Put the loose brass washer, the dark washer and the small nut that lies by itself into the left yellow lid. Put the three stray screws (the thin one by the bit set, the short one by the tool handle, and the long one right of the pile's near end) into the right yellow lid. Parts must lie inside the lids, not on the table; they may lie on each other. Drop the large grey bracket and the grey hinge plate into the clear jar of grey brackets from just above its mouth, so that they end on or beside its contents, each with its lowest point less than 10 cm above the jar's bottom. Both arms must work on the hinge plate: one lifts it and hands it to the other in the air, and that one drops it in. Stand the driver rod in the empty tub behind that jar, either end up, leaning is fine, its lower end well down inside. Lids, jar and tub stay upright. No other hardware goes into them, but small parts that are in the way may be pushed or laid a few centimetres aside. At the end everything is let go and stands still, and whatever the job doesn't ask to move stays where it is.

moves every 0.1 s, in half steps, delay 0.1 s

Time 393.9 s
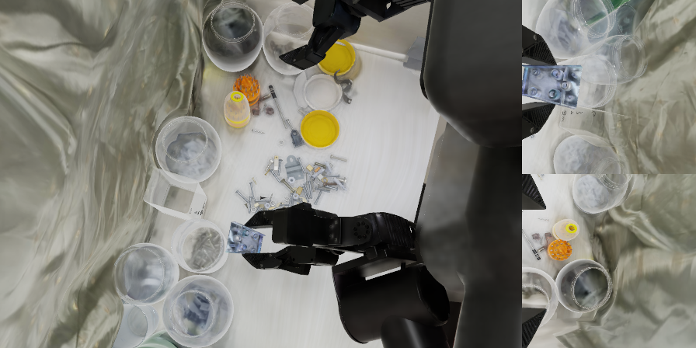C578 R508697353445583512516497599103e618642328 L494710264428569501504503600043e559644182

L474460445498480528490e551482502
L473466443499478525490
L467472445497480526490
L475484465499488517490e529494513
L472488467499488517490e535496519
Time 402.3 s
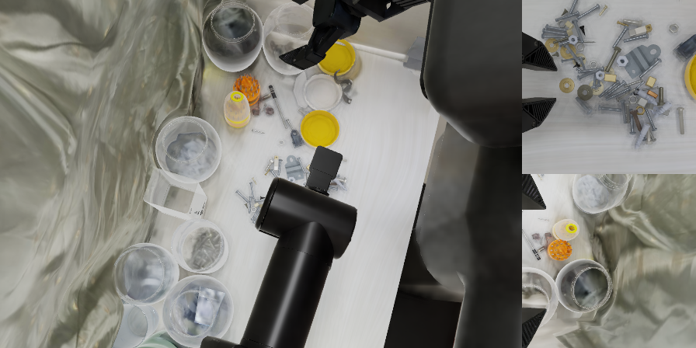C578 R508697353445583512516497599103e618642328 L516753276497600507593505463032e501647210

hold
hold
hold
L503506503
L506510507496498499500
L507508509
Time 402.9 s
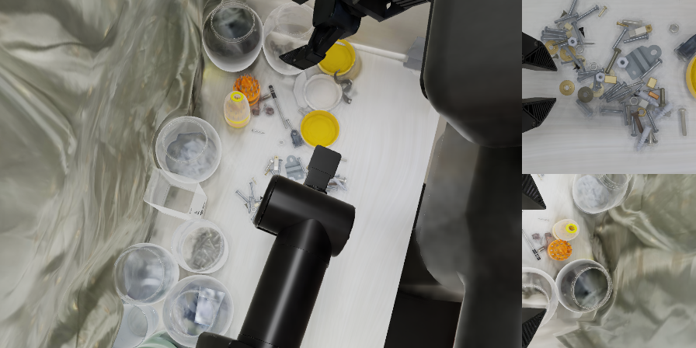C578 R508697353445583512516497599103e618642328 L516754276497600506592505462032e500646211

L510508512497500497500
L507510510
L503508512498500499500
L505508509495500497500
L504512507
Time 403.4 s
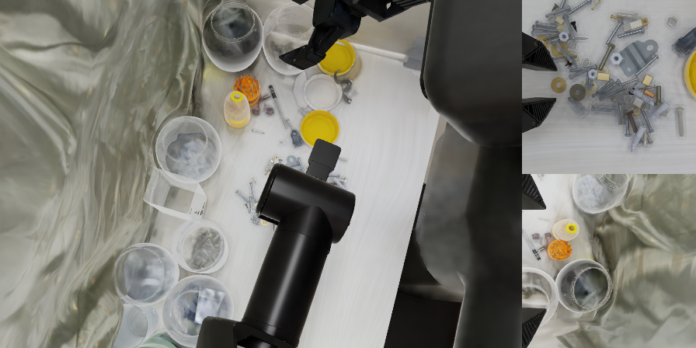C578 R508697353445583512516497599103e618642328 L517756278499600502593502462032e501648216

L502510508498500499500
L503512503e495498518
L502512506e495498518
L495510504
L497508503
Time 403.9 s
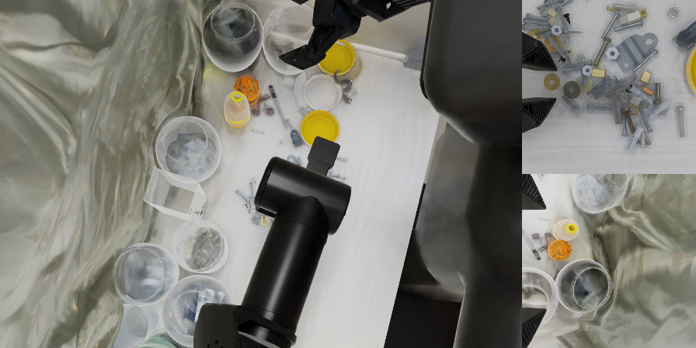C578 R508697353445583512516497599103e618642328 L518759279500600500593500463032e501648220

L501510502
L501508502
L502506501
L503504503
L502504501
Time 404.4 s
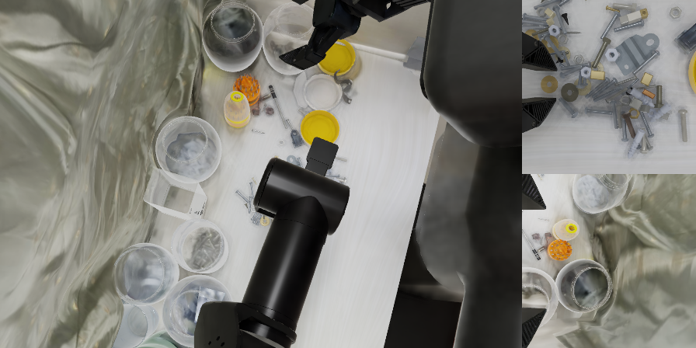C578 R508697353445583512516497599103e618642328 L517761279500600500593500463032e501648221

L502504501
L502504501
L502504501
L502504501
L502504501
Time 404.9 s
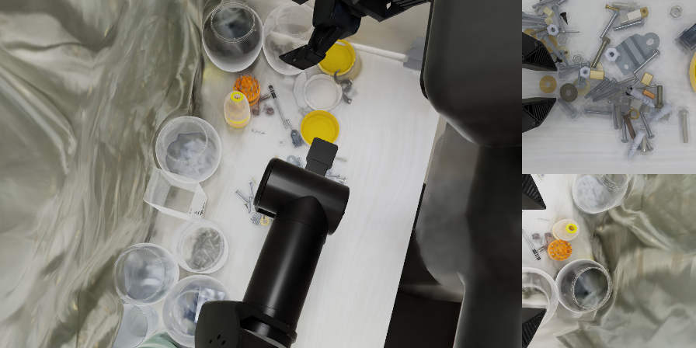C578 R508697353445583512516497599103e618642328 L517762279500600501593500463032e501648221

L500500500
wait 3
L500502500
L502504499
L502504499498500501476
L500504500498500501476
L504502499500500500482
L502500499500500500488
L502498499500500500488
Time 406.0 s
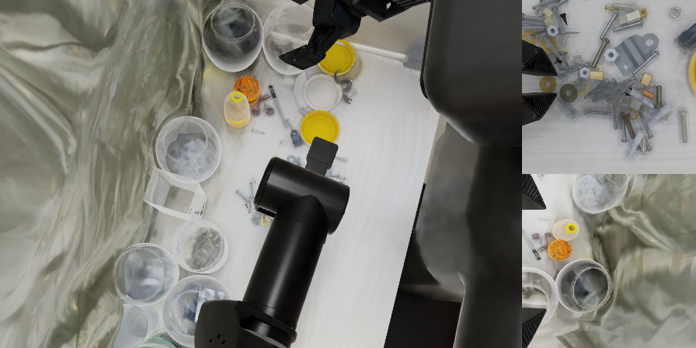C578 R508697353445583512516497599103e618642328 L517761279500600500593500462020e501648221

L502498499500500500488
hold
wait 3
L500480500504500501490
L501458502509500504490
L502448516520494503490
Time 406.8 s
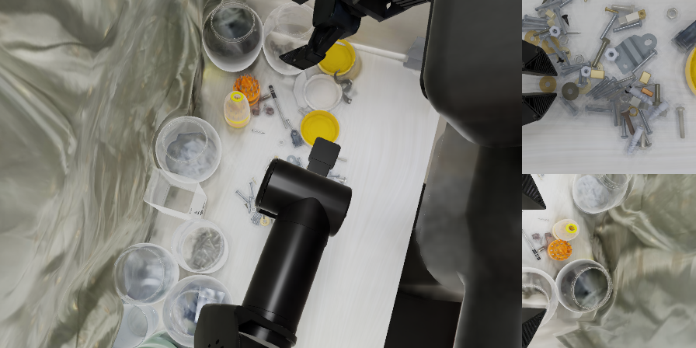C578 R508697353445583512516497599103e618642328 L518758279499600502592502462020e501648219

L508448527529490500490
L518466543528486496490
L522484556525486493490
L521492550519490493490
L516498548517490495490
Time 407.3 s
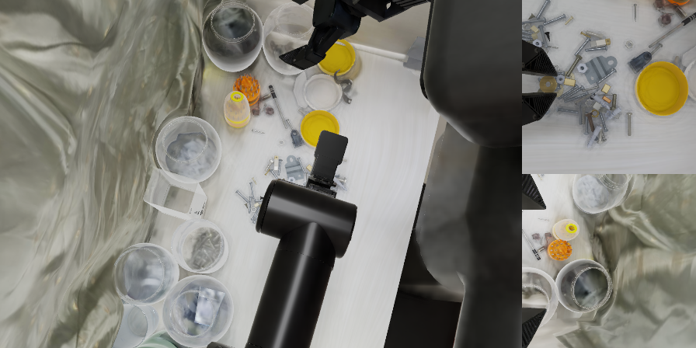C578 R508697353445583512516497599103e618642328 L521749290500597525596508472020e504648208

L518500562519488494490
L523500558517488493490
L522498562519488493490
L524500568521488492490
L522500560517488495490
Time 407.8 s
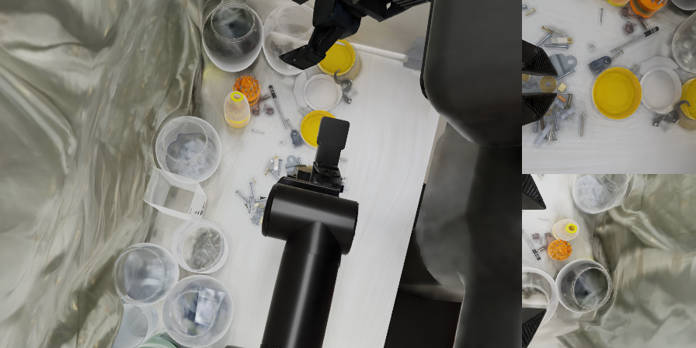C578 R508697353445583512516497599103e618642328 L526749305502591541598506483020e509651209

L522500560517488495490
L524500568521488492490
L522502562519488493490
L518514549507492496490
L516520541501496496490
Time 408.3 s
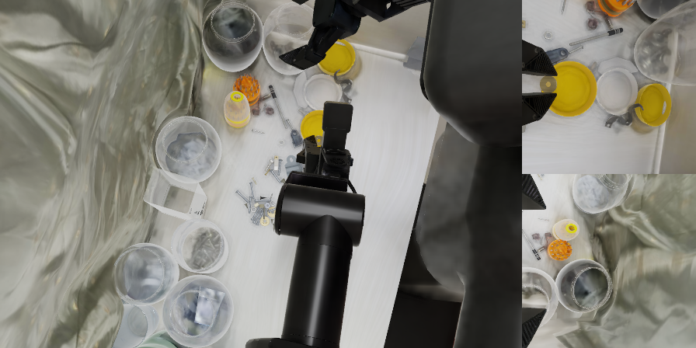C578 R508697353445583512516497599103e618642328 L531749320501584554600503493020e516654213

L512516540499496498490
L507514533e524508533
L508512527
L509510518499498496490
L506506515
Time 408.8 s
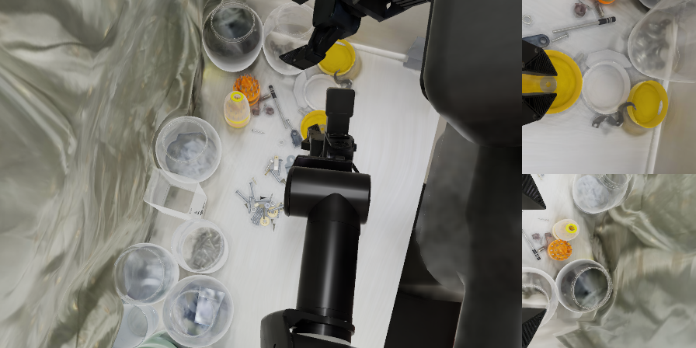C578 R508697353445583512516497599103e618642328 L533754327501584554600501496020e521656221

L504506513
L503508510498500501490
L502512508496500499490
L503512512
L500508508
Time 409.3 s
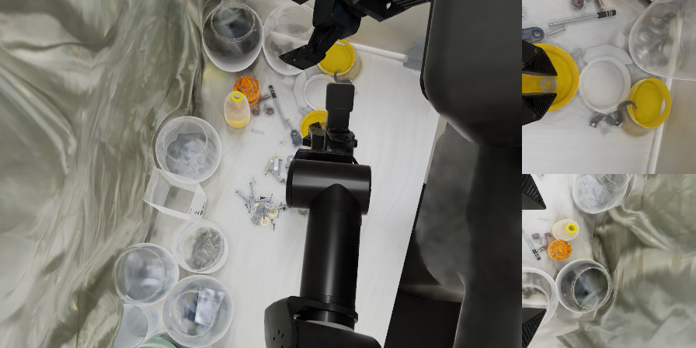C578 R508697353445583512516497599103e618642328 L534756329502586552600500496020e522656225

L500500506500500500514
L499498504500500500507
L499498504
L497498505
L497498503
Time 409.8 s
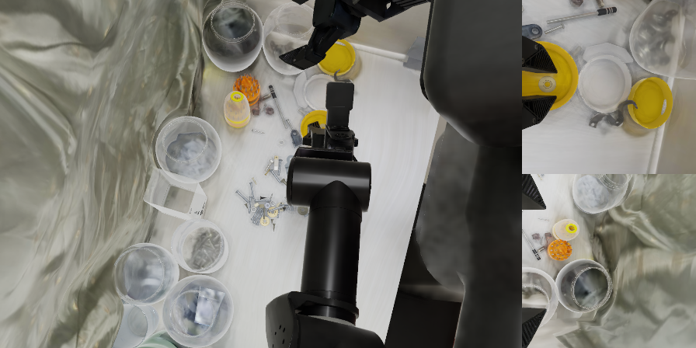C578 R508697353445583512516497599103e618642328 L534757330502586551600500496026e523656226

L497498503
L497498503
L497498503
L497498503
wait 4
L494470481505502503500
L488440460509504504500
L481458433495508506500
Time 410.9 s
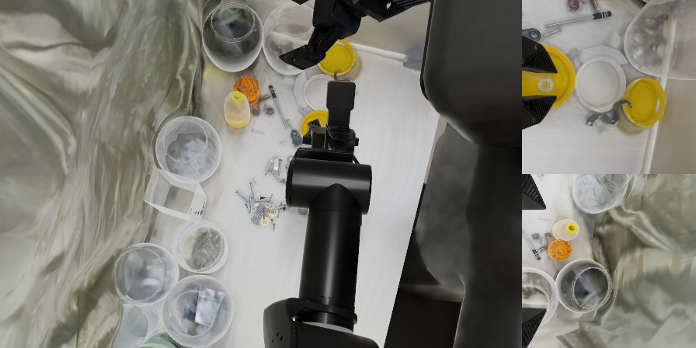C578 R508697353445583512516497599103e618642328 L534754330502585553600500496026e522656224

L479488421483510507500
L480492429481510507500
L487496454489506505500
L485498456487506506500
L484504436479510506500
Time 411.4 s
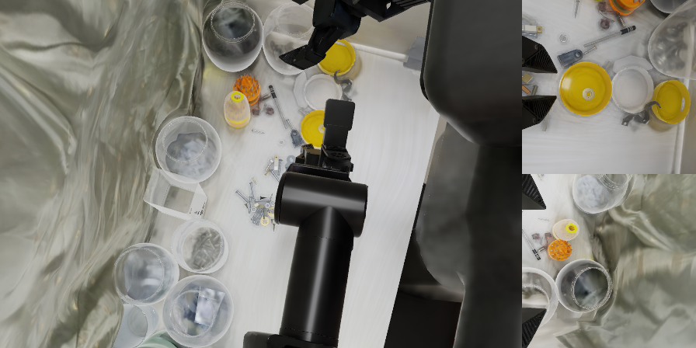C578 R508697353445583512516497599103e618642328 L529748313501590543599504488026e515654213

L480502429477512507500
L488502458488506503500
L488502458488506503500e495496491
L486504437481510506500
L484502430477510507500
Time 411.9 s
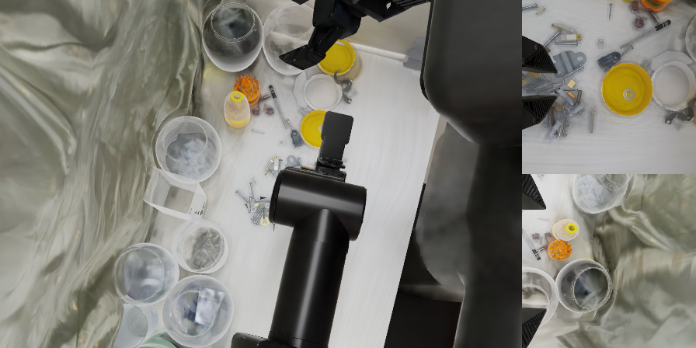C578 R508697353445583512516497599103e618642328 L526749299500596528598506479026e511652212

L488500460487506504500
L490502465490504503500
L491508455487504504500
L491508453486506502500
L494506464490504501500
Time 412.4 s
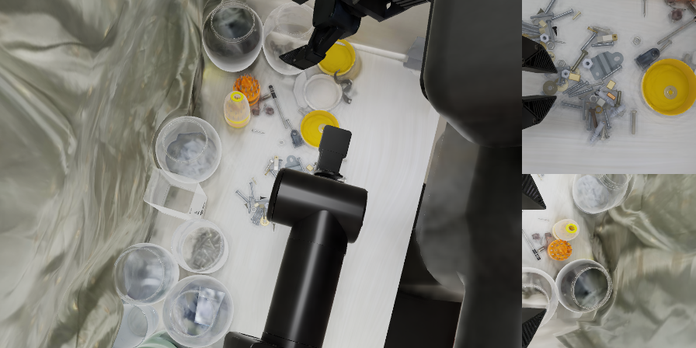C578 R508697353445583512516497599103e618642328 L522749287498599515596507474026e508651211

L492506471492504502500
L497506476492504502500
L497504482
L499508490496500499500e485494506
L499512490e484494511
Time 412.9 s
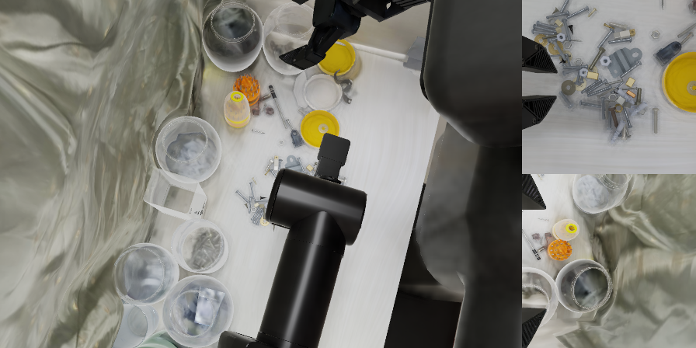C578 R508697353445583512516497599103e618642328 L521750281497600509596505471026e506650211

L490514495496500501500
L496514493
L503512495498502499500
L503508495
hold
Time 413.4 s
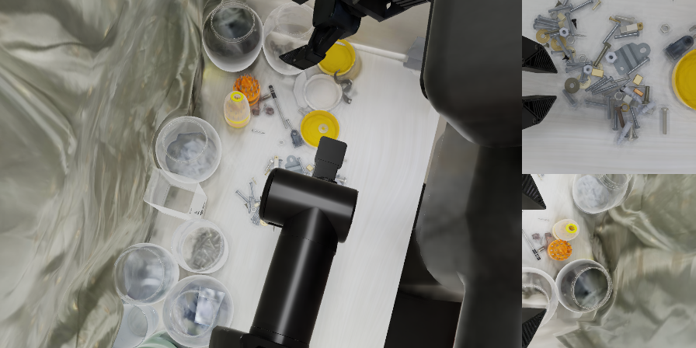C578 R508697353445583512516497599103e618642328 L521753280498600507596504471026e505649213

hold
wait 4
L499520498491500498500
L499536496486500496500
L498528501491500496500
L496520501
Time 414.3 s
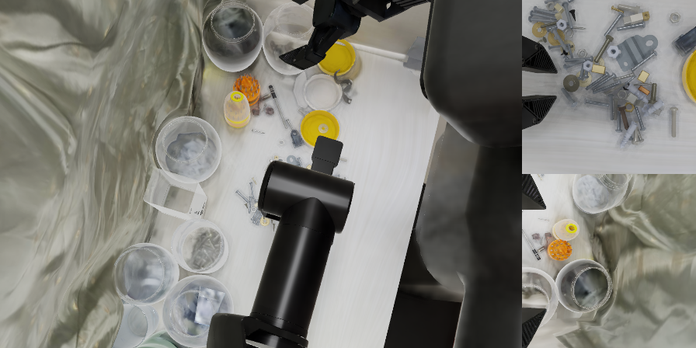C578 R508697353445583512516497599103e618642328 L521758279500600501596500470026e505650218

L498520501
L500516500
L502508499
L505504509
L508502512
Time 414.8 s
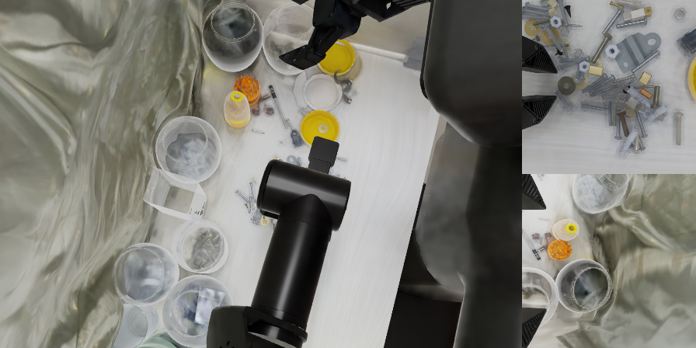C578 R508697353445583512516497599103e618642328 L520761279500600500596500470026e505650220

L508502514
L500500500
L500500500
L495502491
L499502498
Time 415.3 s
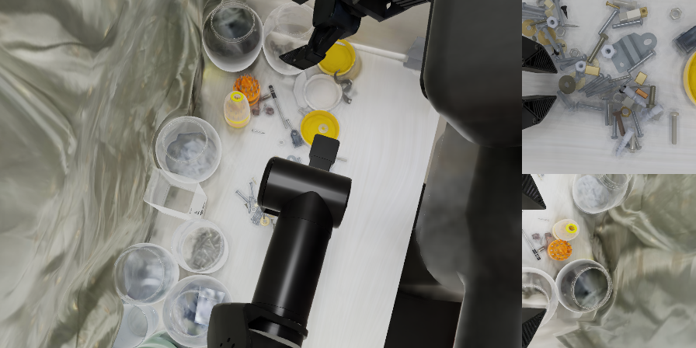C578 R508697353445583512516497599103e618642328 L520761280500600500595500470026e505650221

hold
hold
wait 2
L503500503498500501482
L505500509498500501482
L508500514500500500487
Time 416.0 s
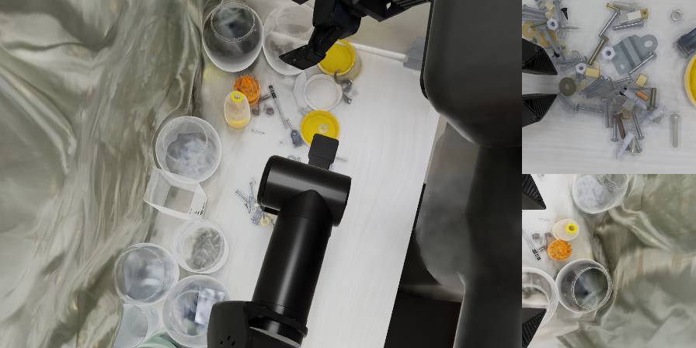C578 R508697353445583512516497599103e618642328 L520761280499600500595500470017e505650222

L506500515
L509500516
L508498514
L505496511
L501498504
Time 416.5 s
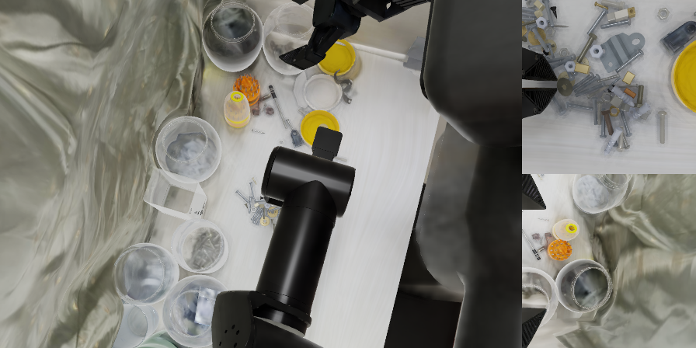C578 R508697353445583512516497599103e618642328 L521761284499600500595500470008e506650224

hold
hold
hold
L503500497500498500511
L507500496500500500511
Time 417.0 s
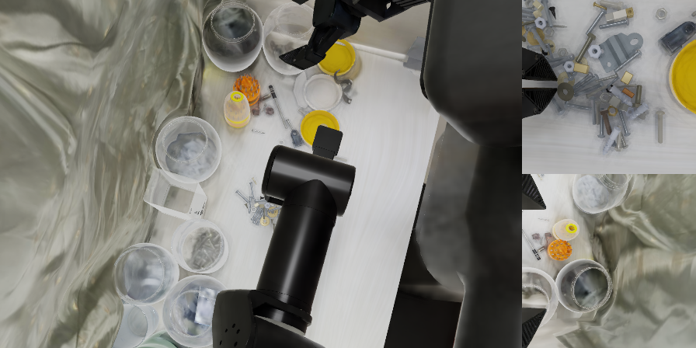C578 R508697353445583512516497599103e618642328 L521761284499600500595501470009e507651225

L511500495501500504518
L509502495502500508513
L511502495501498504508
L505498496
L501498504
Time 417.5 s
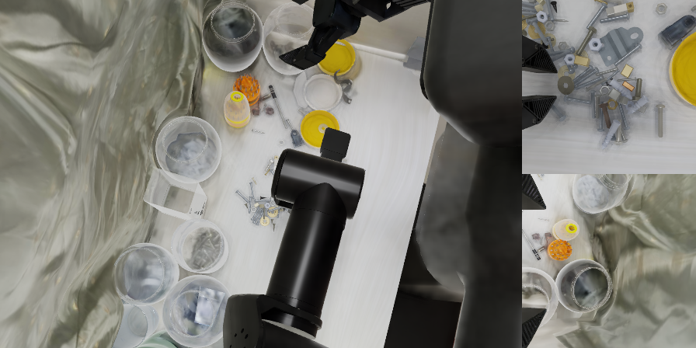C578 R508697353445583512516497599103e618642328 L523761283496600501596504471027e509652224

L503500510e491496513
L504500513e492496515
L496498516
L500500515
L502500514
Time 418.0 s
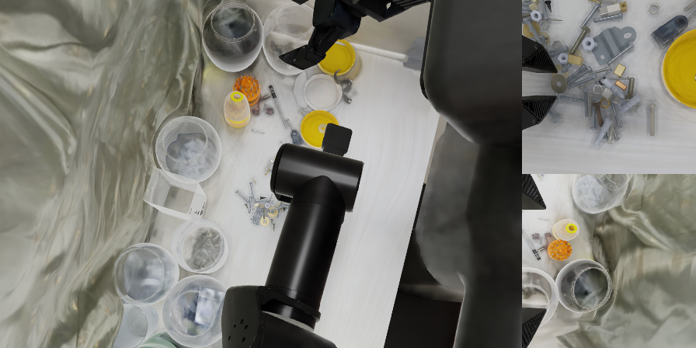C578 R508697353445583512516497599103e618642328 L524761286496600501596504471027e509652226

L500500508
hold
hold
hold
hold
